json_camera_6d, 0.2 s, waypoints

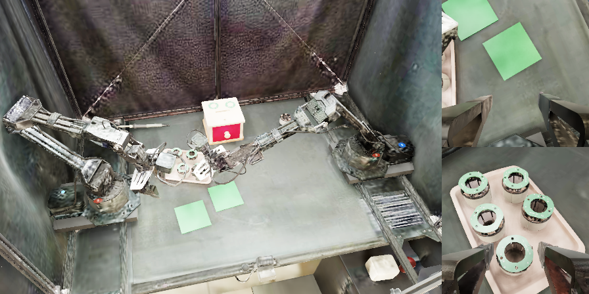R -81 69 1246, -53 12 84, 63 -61 49, 52. L -190 131 1058, 37 66 65, -19 74 -64, 52. Camera 1040, 0 -66 -75
{"right": {"position": [-0.081, 0.069, 1.246], "rotation": [-0.566, -0.787, -0.248, 0.629, -0.606, 0.487], "gripper": 0.052}, "left": {"position": [-0.190, 0.131, 1.058], "rotation": [0.909, -0.111, -0.402, -0.194, 0.741, -0.643], "gripper": 0.052}}

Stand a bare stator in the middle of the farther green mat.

{"right": {"position": [-0.060, 0.034, 1.232], "rotation": [-0.567, -0.786, -0.247, 0.619, -0.604, 0.502], "gripper": 0.053}, "left": {"position": [-0.157, 0.115, 1.080], "rotation": [0.924, -0.235, -0.303, -0.022, 0.756, -0.654], "gripper": 0.053}}
